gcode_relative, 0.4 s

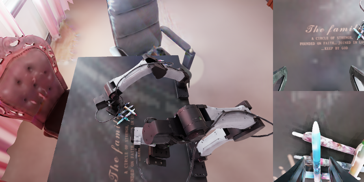R 422 -28 26, -2 -1 -100, -57 -82 2, 38. L 272 268 317, 45 -2 -89, -3 -100 1, 98. Camera 316 455 948, -1 -57 -82, -100 2 0

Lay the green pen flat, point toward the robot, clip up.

T1 G91 G1 X0.1 Y0.0 Z-0.2 A0.0 B0.0 C0.0 S38.0
